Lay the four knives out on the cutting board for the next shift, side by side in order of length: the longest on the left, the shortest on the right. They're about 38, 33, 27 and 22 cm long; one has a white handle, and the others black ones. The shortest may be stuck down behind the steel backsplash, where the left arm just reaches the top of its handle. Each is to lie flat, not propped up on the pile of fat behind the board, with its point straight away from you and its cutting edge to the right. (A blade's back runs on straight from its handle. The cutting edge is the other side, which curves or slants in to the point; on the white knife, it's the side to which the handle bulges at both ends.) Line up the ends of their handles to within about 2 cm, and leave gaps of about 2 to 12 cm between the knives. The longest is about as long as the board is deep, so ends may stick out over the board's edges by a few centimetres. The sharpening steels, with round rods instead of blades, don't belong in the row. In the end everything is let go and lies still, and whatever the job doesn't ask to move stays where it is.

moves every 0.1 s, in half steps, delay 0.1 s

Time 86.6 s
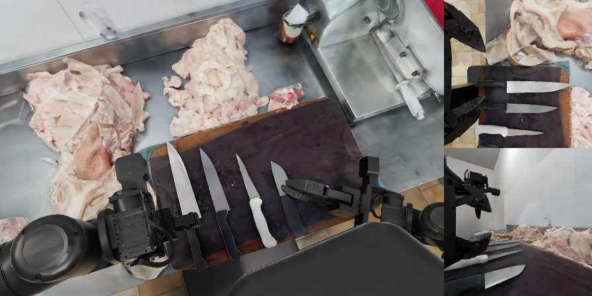C571 R535662284404501526501600498052e639620210 L471663255500600500595500531096e400582209

hold
hold
hold
hold
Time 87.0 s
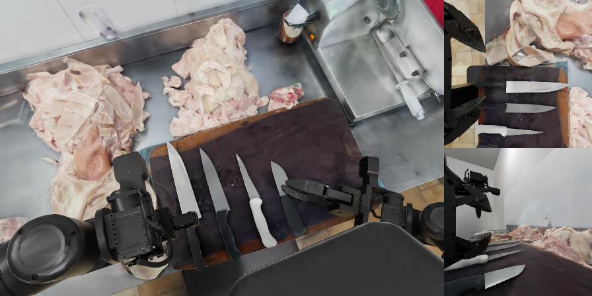C571 R535662284404501526501600498052e639620210 L471663255500600501595500531096e400581209

hold
hold
hold
hold
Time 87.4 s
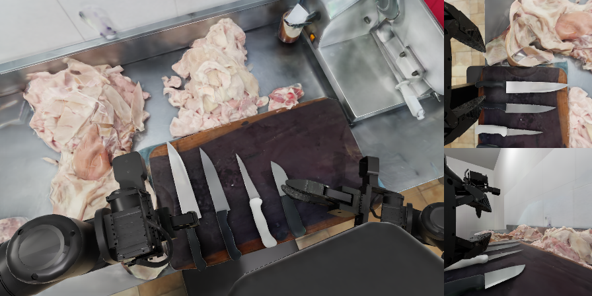C571 R535662284404501526501600498052e639620210 L470663255500600501595500531096e400581209

hold
hold
hold
hold
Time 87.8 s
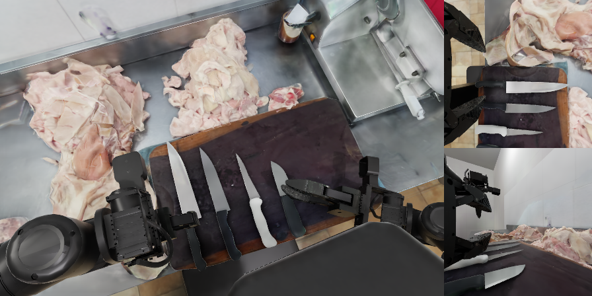C571 R535662284404501526501600498052e639620210 L470663255500600501595500531096e400581209

done
